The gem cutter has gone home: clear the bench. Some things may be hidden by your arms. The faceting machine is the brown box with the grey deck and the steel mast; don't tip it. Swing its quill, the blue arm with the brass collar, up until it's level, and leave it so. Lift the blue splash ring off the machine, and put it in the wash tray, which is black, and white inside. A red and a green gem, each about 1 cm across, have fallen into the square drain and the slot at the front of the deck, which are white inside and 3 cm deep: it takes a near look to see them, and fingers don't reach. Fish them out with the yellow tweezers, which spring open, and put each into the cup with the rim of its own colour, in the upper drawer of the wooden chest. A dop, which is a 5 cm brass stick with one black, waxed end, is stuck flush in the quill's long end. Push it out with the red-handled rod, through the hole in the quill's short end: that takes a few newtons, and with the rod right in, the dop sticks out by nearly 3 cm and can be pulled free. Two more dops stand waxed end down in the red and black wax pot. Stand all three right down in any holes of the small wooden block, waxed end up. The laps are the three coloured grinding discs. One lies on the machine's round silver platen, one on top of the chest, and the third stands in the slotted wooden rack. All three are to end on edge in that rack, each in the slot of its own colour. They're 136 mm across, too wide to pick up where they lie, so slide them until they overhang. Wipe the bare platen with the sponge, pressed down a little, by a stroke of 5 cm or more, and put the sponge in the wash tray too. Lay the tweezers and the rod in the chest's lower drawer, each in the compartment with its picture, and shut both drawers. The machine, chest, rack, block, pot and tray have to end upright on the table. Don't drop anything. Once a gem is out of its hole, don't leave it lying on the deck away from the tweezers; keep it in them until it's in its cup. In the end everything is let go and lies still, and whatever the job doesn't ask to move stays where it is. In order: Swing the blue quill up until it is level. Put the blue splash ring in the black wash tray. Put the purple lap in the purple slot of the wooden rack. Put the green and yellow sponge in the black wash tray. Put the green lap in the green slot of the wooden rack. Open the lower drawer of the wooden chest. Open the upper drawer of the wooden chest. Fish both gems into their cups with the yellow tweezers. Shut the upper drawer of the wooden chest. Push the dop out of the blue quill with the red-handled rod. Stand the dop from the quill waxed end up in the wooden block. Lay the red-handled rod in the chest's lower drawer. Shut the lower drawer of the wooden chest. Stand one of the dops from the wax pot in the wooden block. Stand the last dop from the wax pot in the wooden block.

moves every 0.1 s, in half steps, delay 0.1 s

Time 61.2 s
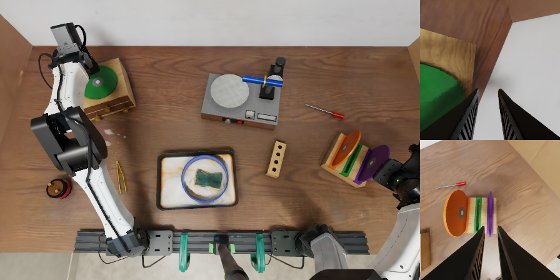C570 R627661287533580550584499446022 L388671387458567561461426555031

hold
hold
L501496502
L501496502
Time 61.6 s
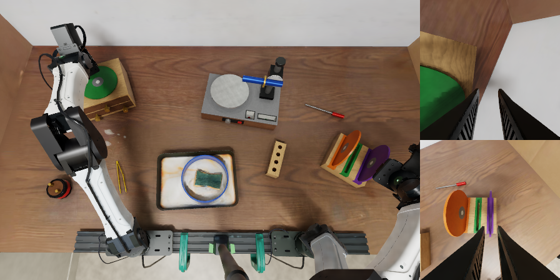C570 R627661287533580550584499446022 L388671387457567561461426555031

L501494502
L501494502
L501496502
L501494502
L501494502
L503500501
L504506500
L506510499
L507516496
L510524493
L513528489
L516522488
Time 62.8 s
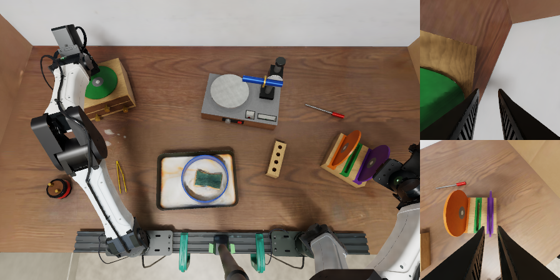C570 R627661287533580550584499446022 L388672387457566561461425554031

L517518485
L521510479497502499500
L526504472
L532504462
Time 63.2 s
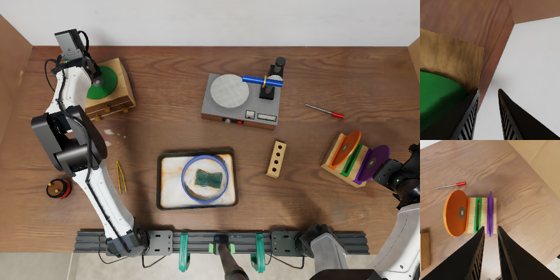C570 R627661287533580550584499446022 L388675386457566562461425553031

L536506456
L541506451
L545506451494502501500
L548508452493504499500
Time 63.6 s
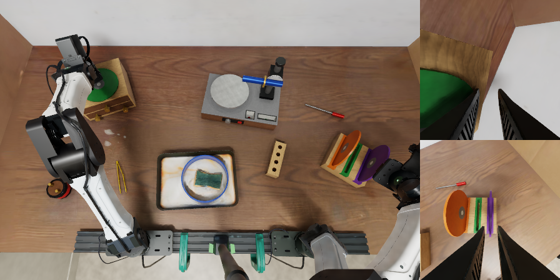C570 R627661287533580550584499446022 L389674382457566562461425552031

L549508454495504498500
L547508459495504498500
L545508465
L540510472
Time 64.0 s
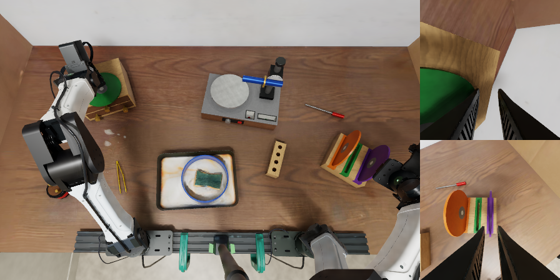C570 R627661287533580550584499446022 L393674376456566561461425553030

L537510475497504499500
L532506484500506500500
L528502489
L520494495502506504500
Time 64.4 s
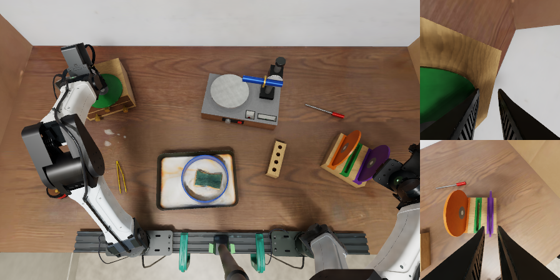C570 R627661287533580550584499446022 L394674374455565562461424551030

L513486500505504506500
L508468507512506510500
L505450515516506514500
L515438499514506515500
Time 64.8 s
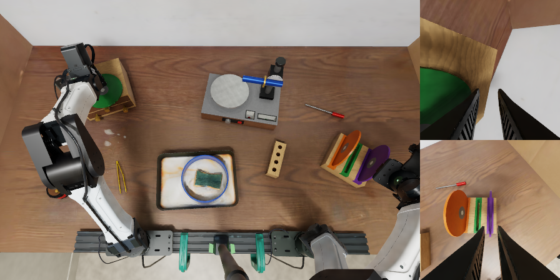C570 R627661287533580550584499446022 L394671376454560565463420547030

L527430482509508513500
L559440438509508513510
L583442406515508517510
L602460381519508520520
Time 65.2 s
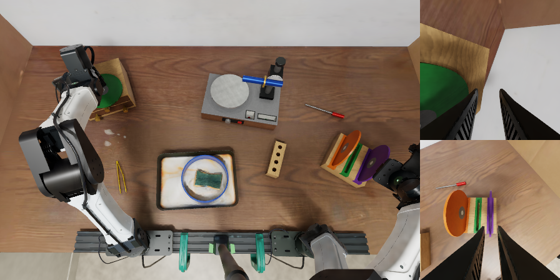C570 R627661287533580550584499446022 L397666372452554569467416543037

L604480371522506523516
L596492368520504523523
L591498368520500523516
L573500386518498522518
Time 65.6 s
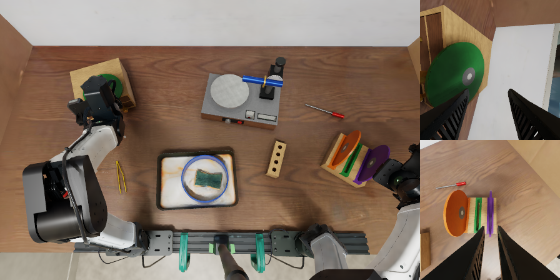C570 R627661287533580550584499446022 L411663355450540577476408532063

L557504398517496521512
L526528436509494518507
L506548466502494513500
L496558487495496509500
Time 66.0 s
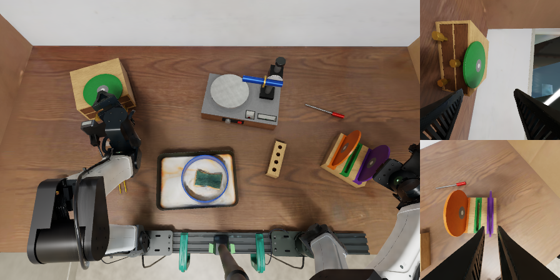C570 R627661287533580550584499446022 L421663341447524581484403518081

L497568488492498506500
L498550487494500505500
L501542488495502504500
L505528487495502504500
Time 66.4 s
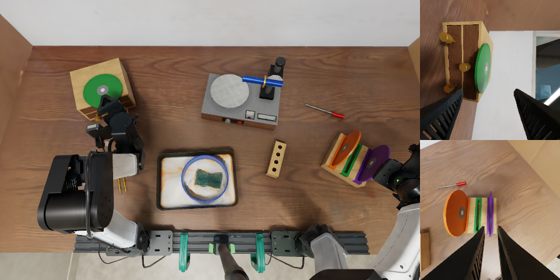C570 R627661287533580550584499446022 L420671342444520580486402515082

L505522487495502504500
L504514485495502504500
L504512485495502504500
L504510485495502503500
